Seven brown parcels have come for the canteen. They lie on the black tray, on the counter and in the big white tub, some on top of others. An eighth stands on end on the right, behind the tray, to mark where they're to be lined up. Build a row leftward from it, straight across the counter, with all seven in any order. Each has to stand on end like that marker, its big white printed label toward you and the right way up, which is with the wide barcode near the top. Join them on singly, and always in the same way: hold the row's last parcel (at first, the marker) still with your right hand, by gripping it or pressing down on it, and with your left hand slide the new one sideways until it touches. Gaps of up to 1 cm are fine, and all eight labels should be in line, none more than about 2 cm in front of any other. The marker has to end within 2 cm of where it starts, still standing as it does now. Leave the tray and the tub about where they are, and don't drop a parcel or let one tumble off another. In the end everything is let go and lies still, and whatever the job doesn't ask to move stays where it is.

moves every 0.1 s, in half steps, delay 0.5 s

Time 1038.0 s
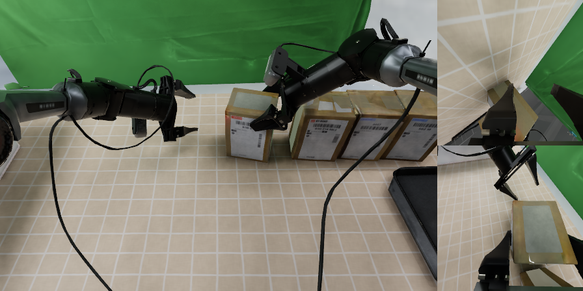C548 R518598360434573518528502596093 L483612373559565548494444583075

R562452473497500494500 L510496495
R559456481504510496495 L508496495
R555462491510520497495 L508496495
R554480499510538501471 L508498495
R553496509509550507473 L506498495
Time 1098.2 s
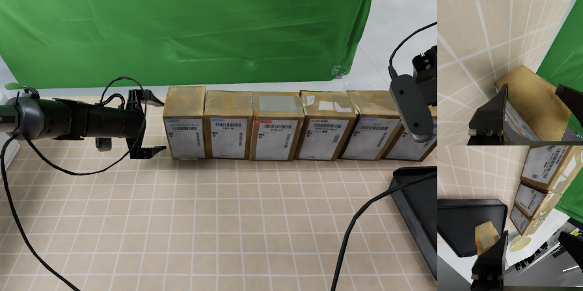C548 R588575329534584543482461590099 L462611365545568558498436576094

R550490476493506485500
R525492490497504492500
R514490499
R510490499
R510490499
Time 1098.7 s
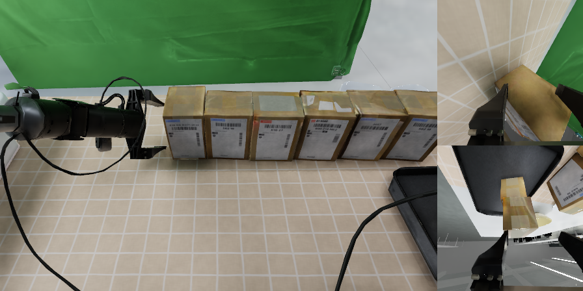C548 R618573314567571523474494596099 L462611365545568558498436576094

R510490499
R508490501
R504492502
R502492502
R500494502
R500496502
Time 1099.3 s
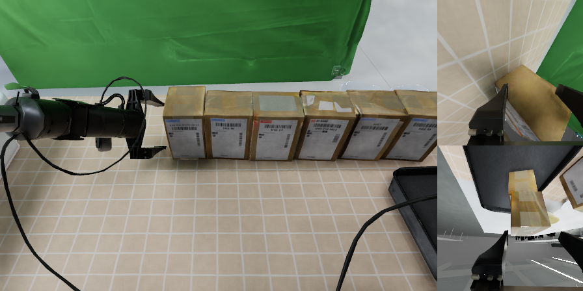C548 R621573312570569519476498597099 L462611365545568558498436576094

hold
hold
R506504503 L495490492499498494500
R512510505 L490480483497498490500
R519518506 L493460460485490469505
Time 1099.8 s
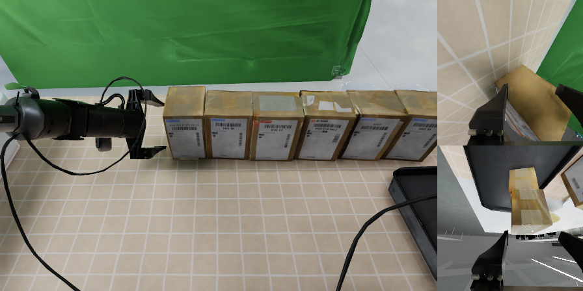C548 R622573312571568519477498597099 L462611365545568558498436576094

R521526508 L501446442473482448505
R521532510 L509436421460478429505
R523534510 L512432409453476418500
R523536510 L516428402448478412500
R523536510 L516426402446478412500
R523538510498496500500 L516424402444482414500
R525538512 L514424404445484416500
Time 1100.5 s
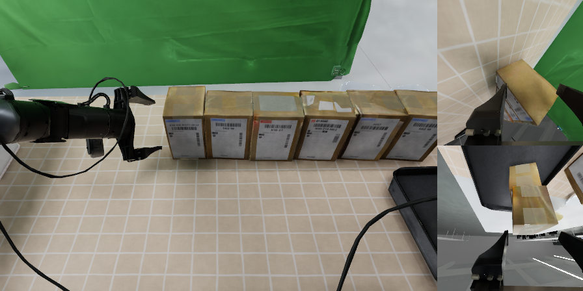C548 R626574312571568518478497597099 L460606358552564557481444580098

R527540512 L512440425456490434500
R527542512 L511454443468494451500
R517532509500498500463 L507472469481498471500
R506522505500500500463 L507486485491500485500
R500514502500500502477 L505492494495502490500
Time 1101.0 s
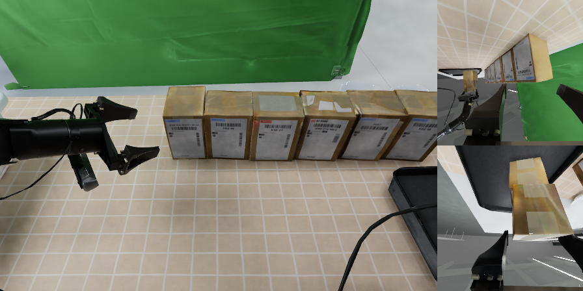C548 R630578313571567518477497597099 L463594340573548550449489585099

R498514500498500502484 L504496496495502494500
R498514500498500502484 L504496496497502494500
R498514500498500502484 L504496496497502494500
R498512500 L504498496
R498510500
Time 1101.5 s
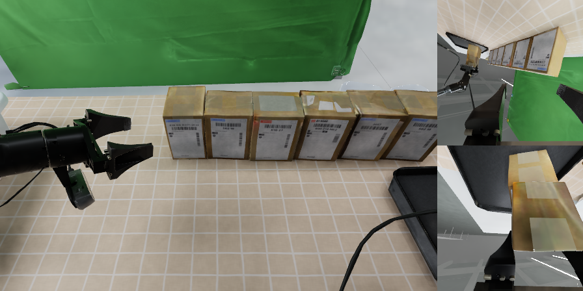C548 R635583315572567519477498597079 L465586328582534546445522581099

R498496500
R498484500
R482470500503498506490
R466456499505498512490
R428442498512494523490
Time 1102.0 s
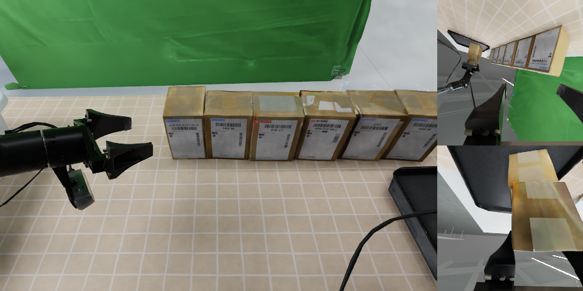C548 R635583315572567519477498597079 L466585328583532545447523581099

R393430493519492532490
R363426492523482538490
R345428491526476544490
R337446490522472548490
R333460490521470552490
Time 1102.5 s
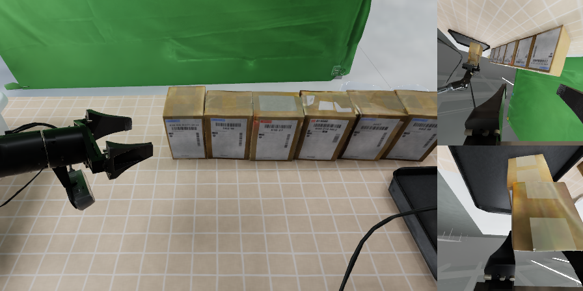C548 R633582315569570519476497597079 L466585328583532545447524581099

R329484495513470557490
R325500497507472562490
R323516499498476566490
R323524499490480569490
R322530503482484570490
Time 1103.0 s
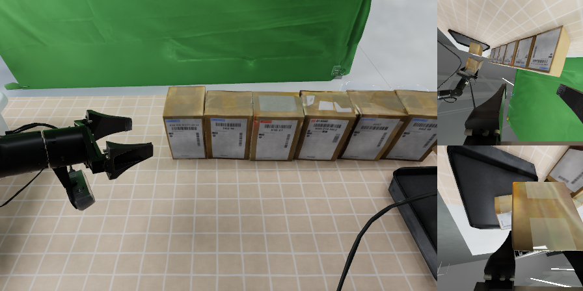C548 R605573314543583535470477592079 L466585328583532545447524581099

R322536505476488568490
R322536507470494569490
R320532510468498569490
R328526513469504565490
R335522514469508561490
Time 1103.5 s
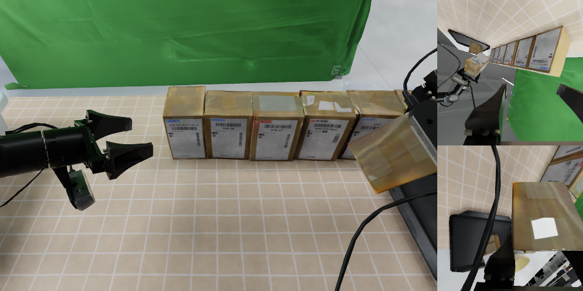C548 R571577315499592538470463588079 L466585328583532545447524581099

R372510511476508546490
R404500508483506534490
R444488503494502521490
R468480503501500512490
R480476502505500508490
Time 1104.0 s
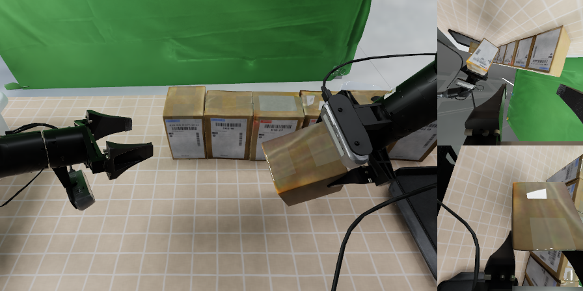C548 R536588317457589515483475595079 L466585328583532545447524581099

R484478501505498508490
R484478499505498506490
R486478499505498506490
R488480499505498506490
R492482501504498504490
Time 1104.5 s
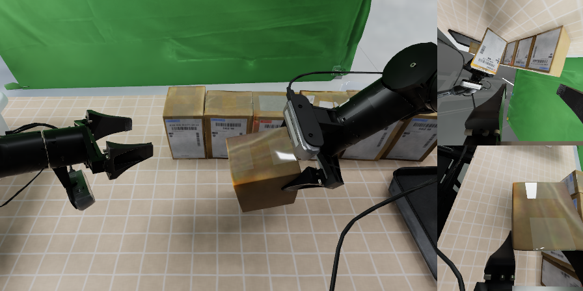C548 R523592318444583508491485598079 L466585328583532545447524581099

R494484501
R498488500
R500494500
hold
hold
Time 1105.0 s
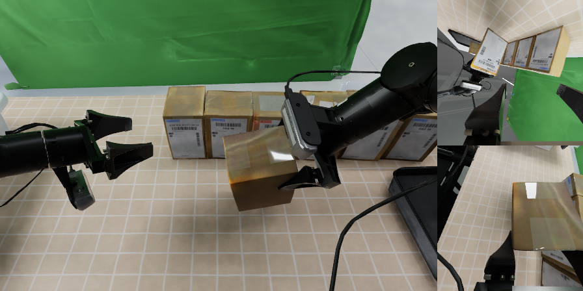C548 R522591318443582508491484598079 L466585328583532545447524581099

hold
hold
R492510503494502505490
R482518506489506507490
R457544514475514516490
